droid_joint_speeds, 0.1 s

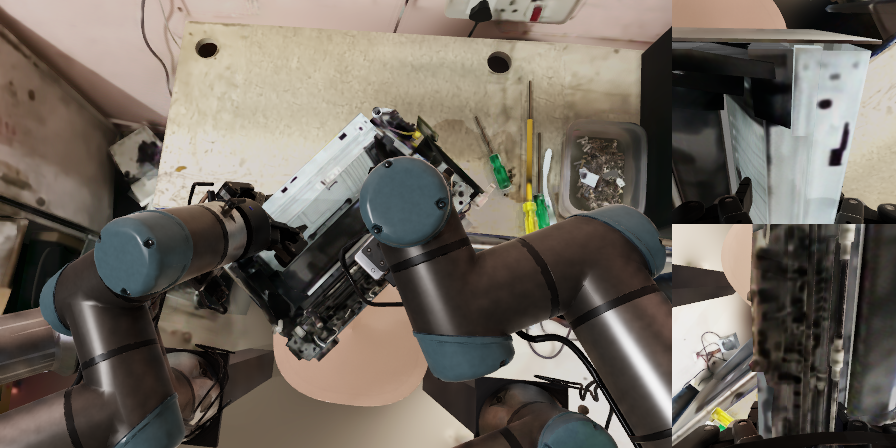R joints 115 -107 123 -110 -105 65, 306 -88 219, 18 -21 -96, 65 76 -4, 58. L joints 28 -131 145 -129 -79 -19, 301 120 200, 36 -29 -89, 65 76 2, 62. Camera 146 15 893, 21 4 -98, 9 -100 -2

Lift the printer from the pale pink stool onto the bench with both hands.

[-0.09, 0.37, -0.25, -0.30, 0.12, -0.86, 0.80, -0.16, 0.11, -0.13, 0.33, 0.32, -0.88, 0.76]
